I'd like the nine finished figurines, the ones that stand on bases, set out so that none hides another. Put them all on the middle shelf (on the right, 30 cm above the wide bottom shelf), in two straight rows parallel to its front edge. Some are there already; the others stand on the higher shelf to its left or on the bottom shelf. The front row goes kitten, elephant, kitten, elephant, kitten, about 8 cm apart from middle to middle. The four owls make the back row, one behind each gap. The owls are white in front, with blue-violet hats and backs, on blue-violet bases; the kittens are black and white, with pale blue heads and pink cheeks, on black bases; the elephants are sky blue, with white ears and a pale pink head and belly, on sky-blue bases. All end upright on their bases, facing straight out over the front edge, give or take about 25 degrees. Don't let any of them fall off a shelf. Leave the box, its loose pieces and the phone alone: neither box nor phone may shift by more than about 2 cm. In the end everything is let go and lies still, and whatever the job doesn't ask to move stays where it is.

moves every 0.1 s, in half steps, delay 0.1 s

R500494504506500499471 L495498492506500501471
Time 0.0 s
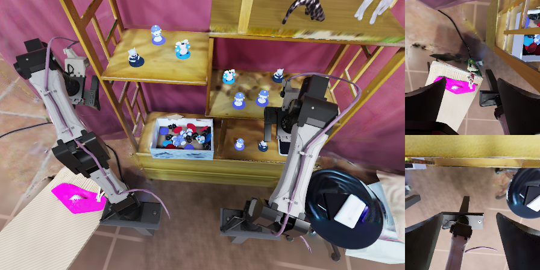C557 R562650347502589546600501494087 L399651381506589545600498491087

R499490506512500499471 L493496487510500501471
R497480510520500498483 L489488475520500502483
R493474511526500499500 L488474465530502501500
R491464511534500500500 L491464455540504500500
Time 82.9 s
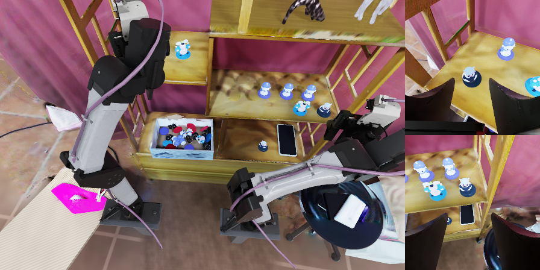C557 R604629350520522595598503479071 L454595384461514591592502539058

hold
hold
hold
L492514517
L483524530500498500500
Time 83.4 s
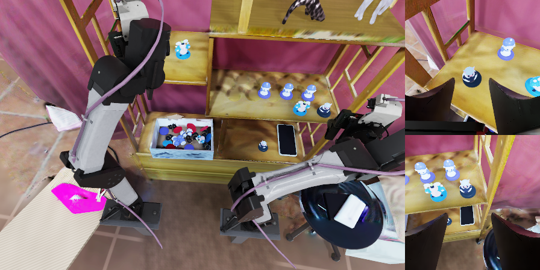C557 R604628350520522596598503479071 L454595385460514591592501540058

L484522524
L490518519496504504500
L492514519498506502500
L492514519498506502500
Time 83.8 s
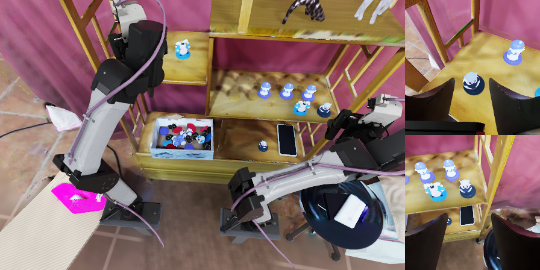C557 R604628350520522596598503479071 L450599389456514589590501544058

L496512517498508502500
L497510514498508500500
L499508512498508500500
L499504512500506500500
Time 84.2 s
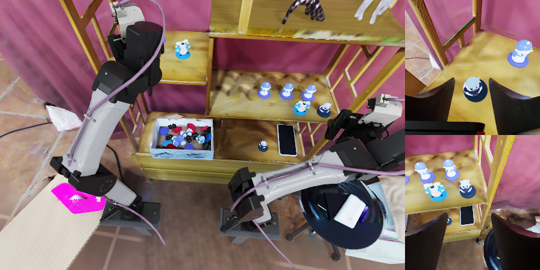C557 R604628350520522596598503479071 L448602392456515588590502544058

L499504512500506500500
L499504510500506500500
L501500506500506500500
L504496502502508500500
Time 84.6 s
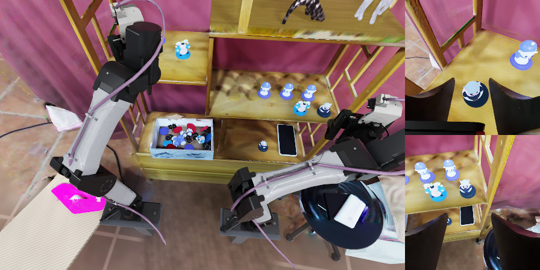C557 R604628350520522596598503479071 L447604394456516588589502545058

L506494499502506500500
L504494498502506500500
L504494500
L504494500
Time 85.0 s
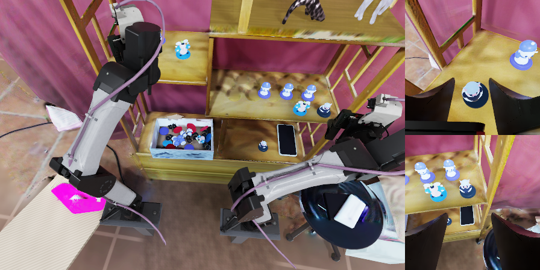C557 R604628350520522596598503479071 L447604394456516589590502544058

L504494498
hold
hold
hold
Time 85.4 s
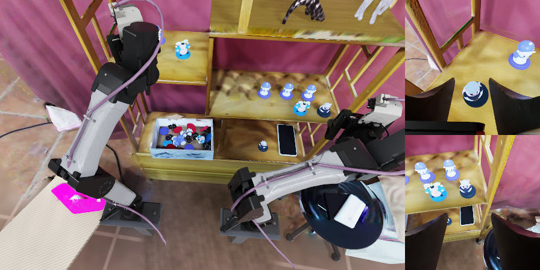C557 R604628350520522596598503479071 L447603394458515589591502543058

hold
hold
L502502502500500500460
L502502502500500500460
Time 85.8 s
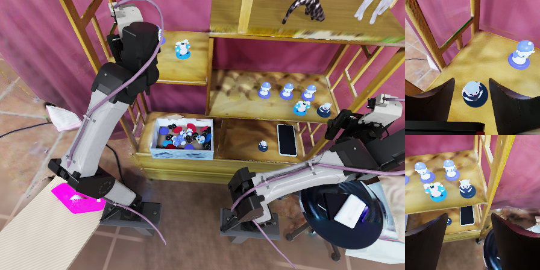C557 R604628350520522596598503479071 L448603394458515590591502542050

L500500500500500500473
L500500500500500500484
L500500500500500500484
L500500500500500500484
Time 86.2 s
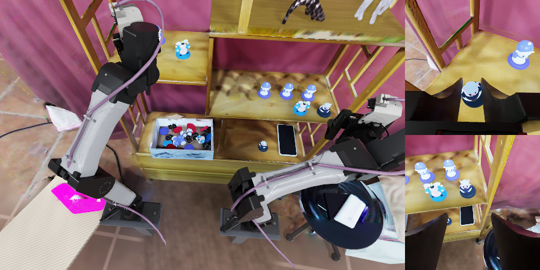C557 R604628350520522596598503479071 L448603394458515590591502542031

L500492500
L500484500
L500476500
L500470502
L502478504
L505488506
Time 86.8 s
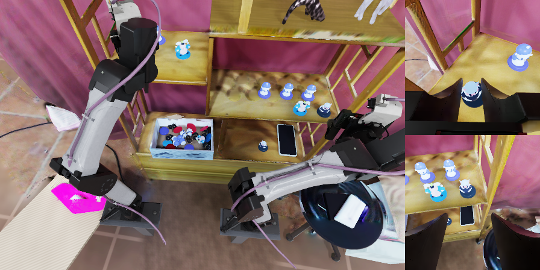C557 R604628350520522596598503479071 L447600394458515590591502542031

L505494506
L503496506
L502496504
L502494504
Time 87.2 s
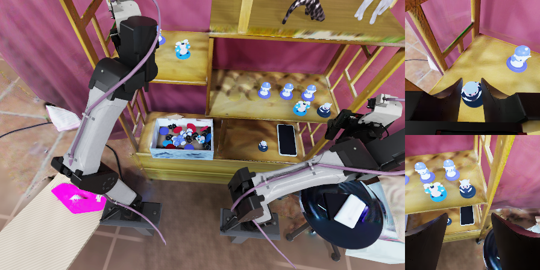C557 R604628350520522596598503479071 L447600394458515590591501542031

L500496504
hold
hold
hold
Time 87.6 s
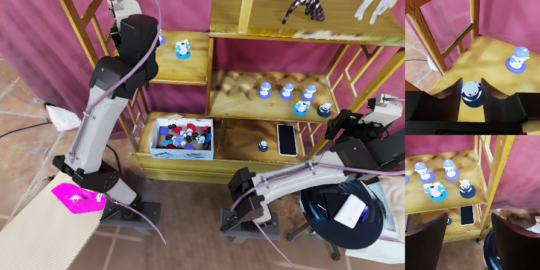C557 R604628350520522596598502479071 L448599394458515590591501542031

hold
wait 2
L509494491500506502490
L518488482500512502490
L529484467500522500490
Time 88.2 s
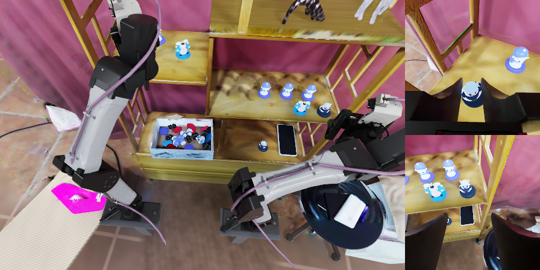C557 R604628350520522596598502479071 L448599394459515590591502541031

L542480455502532498490
L550476440504540498490
L553474430506544497490
L555480426504548498490
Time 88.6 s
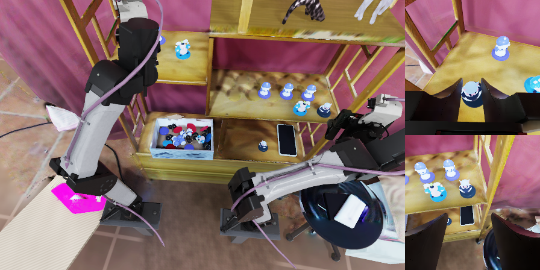C557 R604628350520522596598502479071 L455597388474515595597502526031

L559494431500548500490
L568508441498548504490
L577516444498550504490
L577522446498550504490
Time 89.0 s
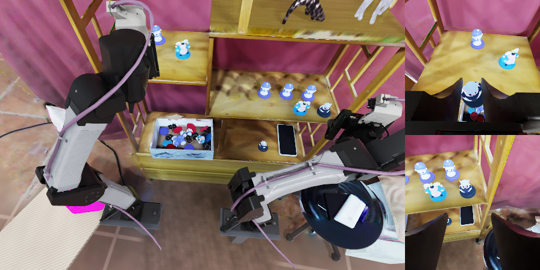C557 R604628350520522596598502479071 L463593378496513599600500504031

L575518446500550502490
L575520448502550500490
L577524448502550500490
L581534451502550502490
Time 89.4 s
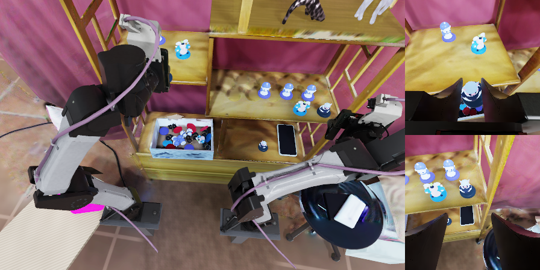C557 R604628350520522596598502479071 L476596369525512596597500475031

L586540455502550504490
L563534469500536504490
L564538473500536504490
L572538472502538500490
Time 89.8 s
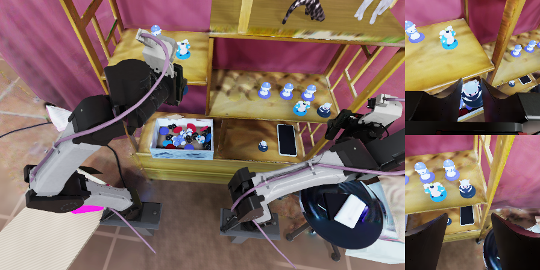C557 R604628350520522596598502479071 L487600364544511589589501455031

L564538473500536502490
L568544477500536502490
L575544482502536500490
L579550486500536502490
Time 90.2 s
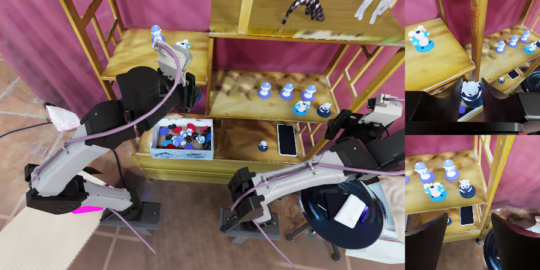C557 R604628350520522596598502479071 L497605362558510581581500441031

L582556492500532504490
L584556497500530502490
L583562505498526504490
L582564512499520506490
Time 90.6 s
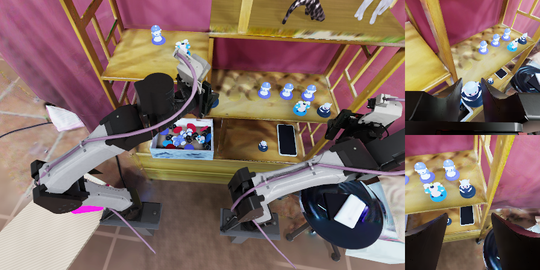C557 R604628350520522596598502479071 L510610361570507571571500429031

L580562516498516504490
L560550512498510504490
L558552514496506504490
L564548519
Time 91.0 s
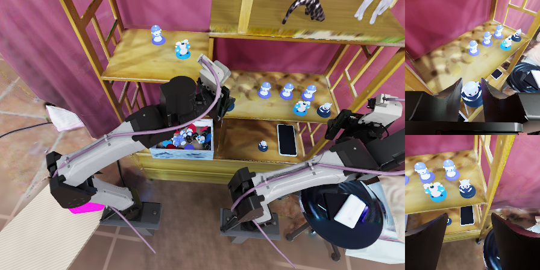C557 R604628350520522596598502479071 L522617364575508566566500425031

L560546518
L565554521497496506490
L569546523498492504490
L575540524498488502490
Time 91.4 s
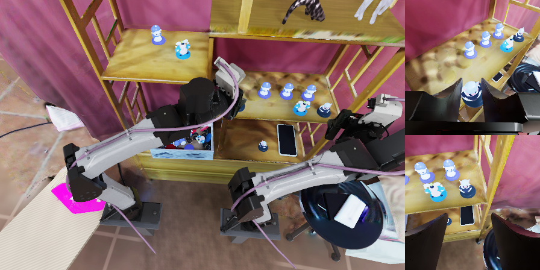C557 R604628350520522596598502479071 L532624368575510565566501425031

L573528527500482500490
L569514529500476496490
L567506529499472494490
L542498522499478492490
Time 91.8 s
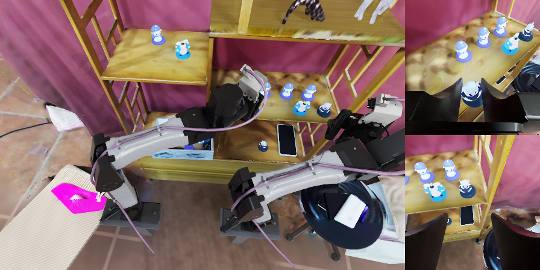C557 R604628350520522596598502479071 L546632373570514570570504429031

L542502522499474494490
L551502525499470492490
L561506524497468494490
L555526522496468498490
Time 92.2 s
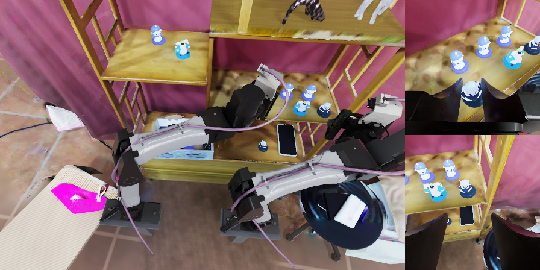C557 R604628350520522596598502479071 L556633377562513577578503437031

L544524520496470498490
L530512515497474494490
L521504510497476492490
L517504506497480492490
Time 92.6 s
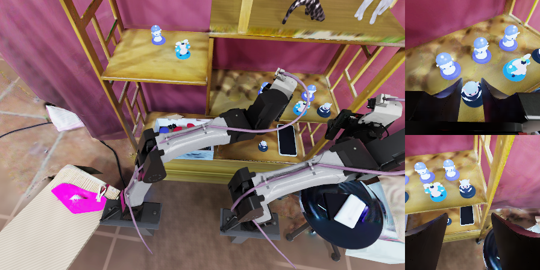C557 R604628350520522596598502479071 L564638381552516584584505446031

L517508504499484494490
L514510501499486494490
L510514497498490496490
L508514495498492496490
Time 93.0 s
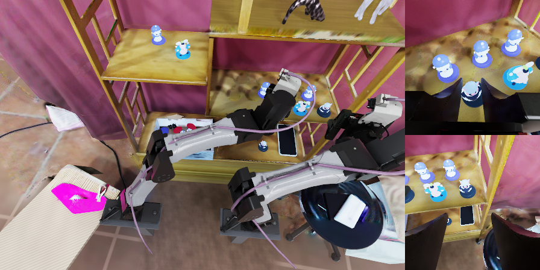C557 R604628350520522596598502479071 L566640382547516587588504452031

L508514495500492496490
L510516495500492496490
L510514495500494496490
L509514493500496496490
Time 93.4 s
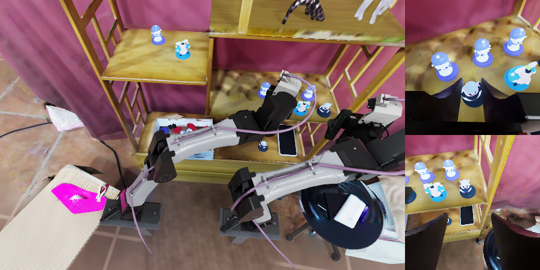C557 R604628350520522596598502479071 L566641383545516588589504454031

L509514493
L509514493
L507516493
L507516493
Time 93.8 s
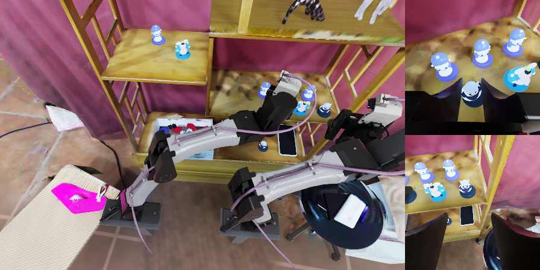C557 R604628350520522596598502479071 L567641383544515588589503455031

L505516493
L504516496
L500514500
L500514500
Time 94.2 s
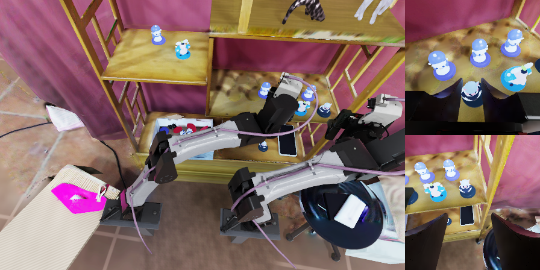C557 R604628350520522596598502479071 L567641382544515589589502455031

L500514500
L500512500
L502512500
L502512500
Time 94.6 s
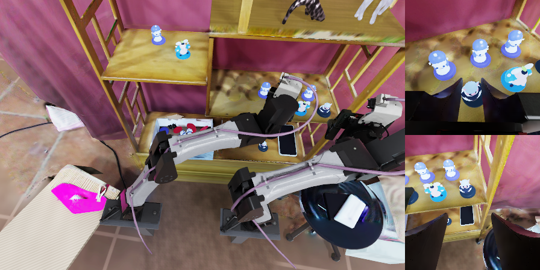C557 R604628350520522596598502479071 L567641382543514589590501456031

L502512500
L502512500
L500512500
L500510500498500504529
L502510500498500504529
L502504500498500500522
L504494500
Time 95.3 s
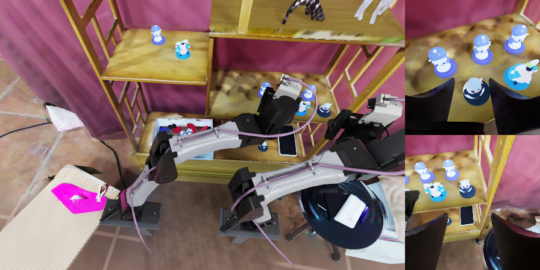C557 R604628350520522596598502479071 L567643382542516589590503457058

L504494500
L502490500
L500484500
L492478485
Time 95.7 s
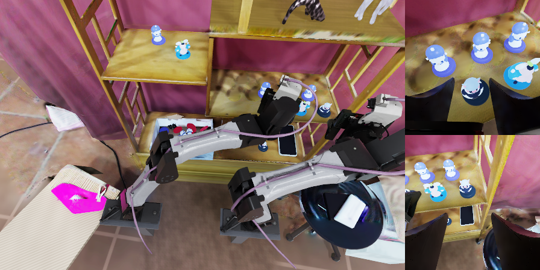C557 R604628350520522596598502479071 L567644382542517589590503457059

L487470471
L473462453502504498500
L461452436502508498500
L443444434504520496500
L428434445505528493500
L416426463507538491500
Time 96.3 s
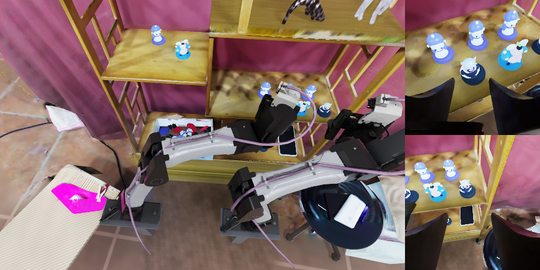C557 R604628350520522596598502479071 L563644373547519586587504451059

L412418469509544487500
L409414473509546487500
L407416479509546487500
L431428479509540487500
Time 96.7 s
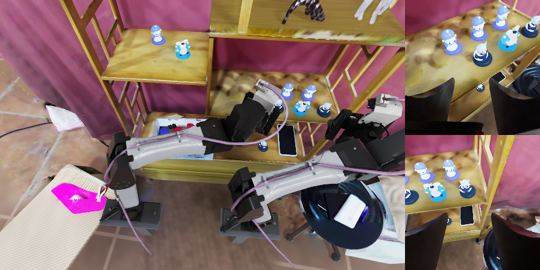C557 R604628350520522596598502479071 L550638368564518575575502434059

L435430473509536489500
L432434467507534491500
L422434468507530491500
L416422465509524489500
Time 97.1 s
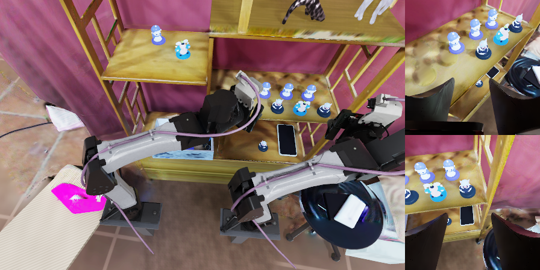C557 R604628350520522596598502479071 L541633366576516562563500423059

L413420461509520489500
L418426462509516491500
L406420464509508491500
L393412461507502491500
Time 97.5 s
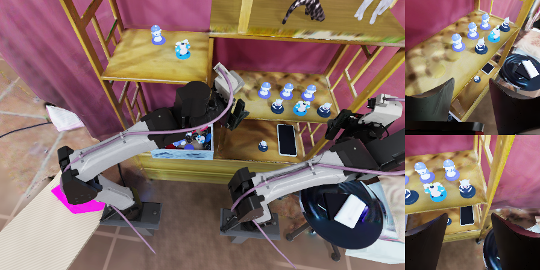C557 R604628350520522596598502479071 L530625361582514555556499417059

L378392472509490489500
L408392485512488485500
L403378492516480480500
L391386515512468485500
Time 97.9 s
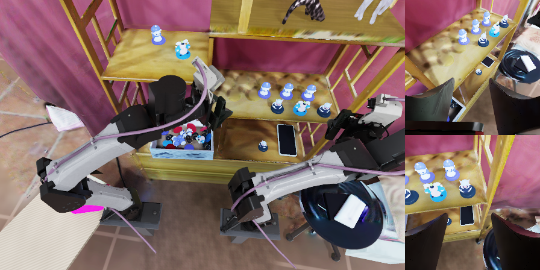C557 R604628350520522596598502479071 L516617356582516555556500417059

L373380537513456487500
L397394535514464484500
L412410539514466484500
L420434547509466491500
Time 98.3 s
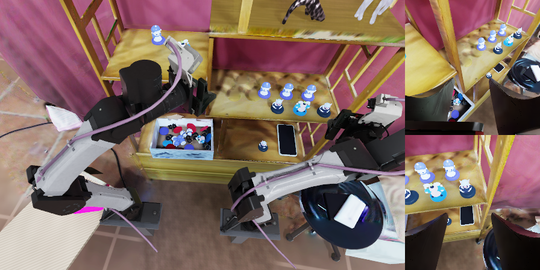C557 R604628350520522596598502479071 L503604360573512567568500426059

L415430555509462491500
L433438535511472491500
L435442537511472491500
L431442547511468493500
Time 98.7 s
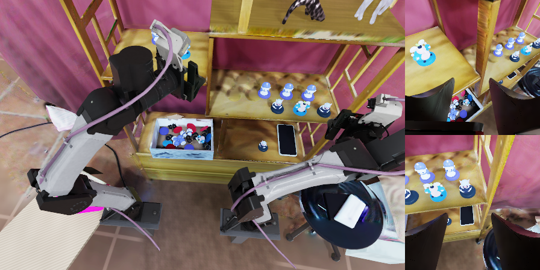C557 R604628350520522596598502479071 L495599368563511577578500437059

L422438560511462493500
L420444563512462495500
L420446563512462495500
L422448562512462495500
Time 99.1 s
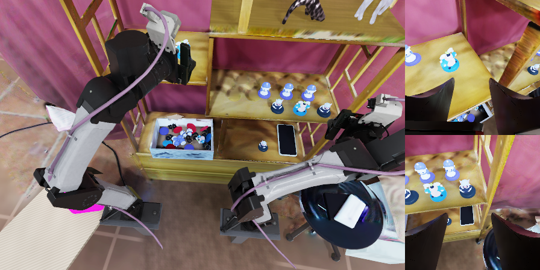C557 R604628350520522596598502479071 L488595380549510587587500451059

L424454562512462495500
L424462564512462497500
L426464564512462497500
L426464564514462497500
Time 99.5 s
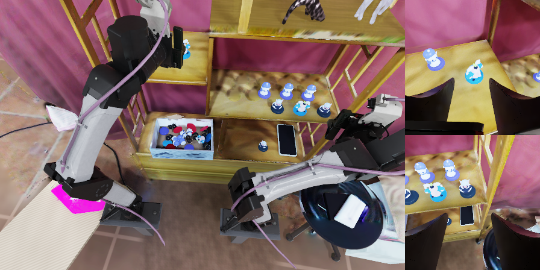C557 R604628350520522596598502479071 L480594393533510594594501466059

L430464558516464496500
L435466547514466497500
L441466532514472497500
L446468526512474497500
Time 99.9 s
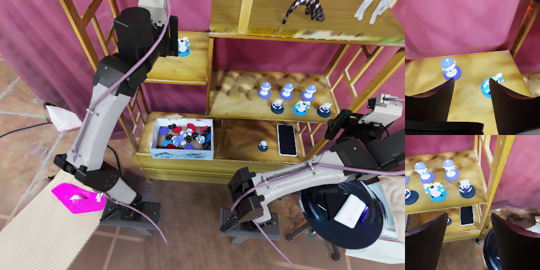C557 R604628350520522596598502479071 L474595404519508598598501481059

L450472521512476497500
L455472517512480497500
L459470510510482499500
L460472506510484499500
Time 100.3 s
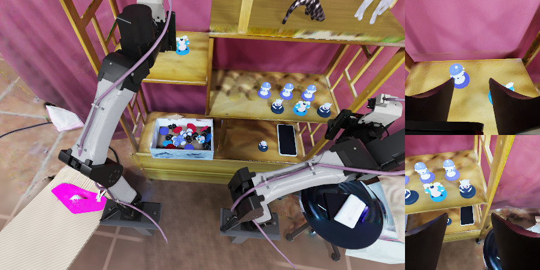C557 R604628350520522596598502479071 L471595410511507599599501488059

L464470506510484499500
L462468504512484497500
L462466504512484497500
L462464500512486497500
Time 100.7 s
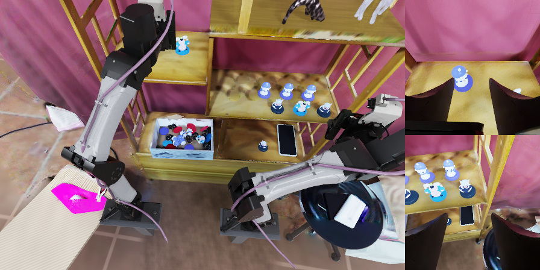C557 R604628350520522596598502479071 L469597413508507599600502492059

L467466495510488499500
L471462491512490497500
L471458489512492497500
L470458487512492497500
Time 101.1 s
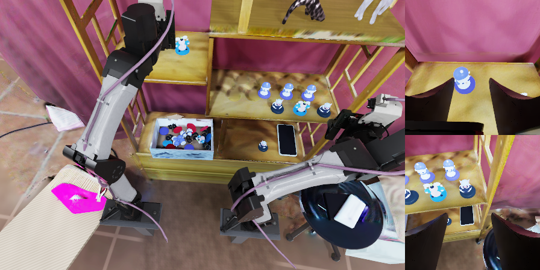C557 R604628350520522596598502479071 L468598414506508600600502494059

L472458487512492497500
L476464486510494497500
L483474488508496499500
L487480489506498499500
